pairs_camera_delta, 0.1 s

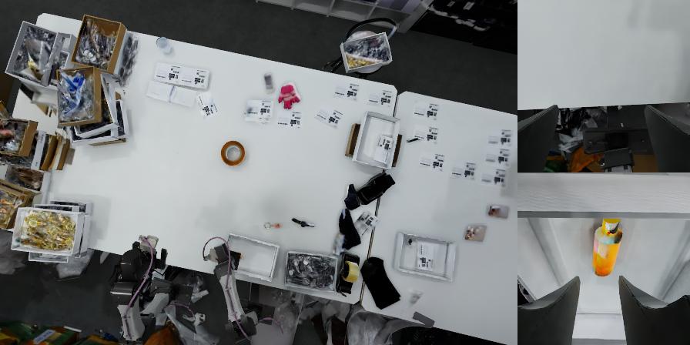R -113 457 1429, 1 9 100, 25 -96 8, 39. L -449 346 1180, 14 -41 90, 97 25 -3, 87. Camera 1503, 0 -5 -100

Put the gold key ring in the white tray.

R: position x=+35 y=-42 z=-30 rotation rx=+2.5 ry=-0.7 rz=-2.9 grip=+1 | L: position x=+0 y=+0 z=+0 rotation rx=+0.1 ry=+0.0 rz=+0.0
